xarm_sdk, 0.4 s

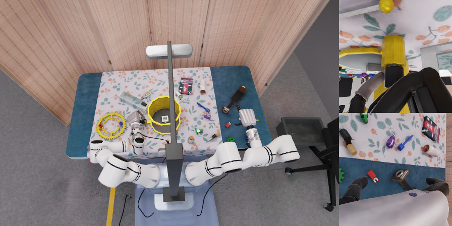R 345 -414 182, 50 40 -77, 84 1 55, 102, tips -12 71 143, -18 159 148, -26 82 95, -39 82 75, -57 86 66. L 423 172 70, 37 -70 -61, 89 46 1, 35, tips 16 92 118, 38 129 141, 39 81 90, 54 82 79, 65 87 60. Camera -183 14 1245, 48 -2 -88, -6 -100 -2
right.set_servo_cartesian([345.4, -413.8, 182.2, 144.4, -19.4, 104.1])
right.set_gripper_position(850)
right.move_thumb(-12.3, 71.1, 143.4)
right.move_index(-18.4, 158.8, 147.6)
right.move_middle(-26.5, 82.1, 94.8)
right.move_ring(-39.4, 82.3, 75.3)
right.move_little(-56.5, 86.3, 66.3)
left.set_servo_cartesian([422.9, 171.9, 70.3, 178.7, 52.4, 116.4])
left.set_gripper_position(294)
left.move_thumb(16.5, 91.7, 118.4)
left.move_index(37.6, 128.6, 140.6)
left.move_middle(38.9, 81.4, 89.9)
left.move_ring(54.2, 82.2, 78.6)
left.move_little(65.1, 87.1, 60.3)

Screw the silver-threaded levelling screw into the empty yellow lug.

right.move_thumb(-12.2, 71.1, 143.4)
left.set_servo_cartesian([423.3, 173.5, 69.1, 179.8, 52.1, 134.7])
left.set_gripper_position(351)
left.move_thumb(16.3, 92.1, 117.8)
left.move_index(37.6, 128.3, 140.6)
